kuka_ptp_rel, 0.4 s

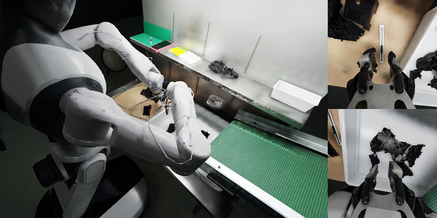R joints -22 -37 14 -104 -18 33 67, 446 -203 133, 30 10 -95, 31 -95 0, 29. L joints -15 -102 58 -65 -109 38 1, 491 33 69, 30 10 -95, 31 -95 0, 31. Camera -38 -570 803, 48 51 -71, 73 -68 0

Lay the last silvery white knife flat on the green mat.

R: PTP_REL {A1 0.39, A2 0.07, A3 -0.51, A4 0.01, A5 0.31, A6 0.03, A7 -0.27}
R: GRIP(29.8)
L: PTP_REL {A1 3.80, A2 -0.01, A3 -0.50, A4 3.12, A5 2.45, A6 0.31, A7 0.18}
L: GRIP(32.1)
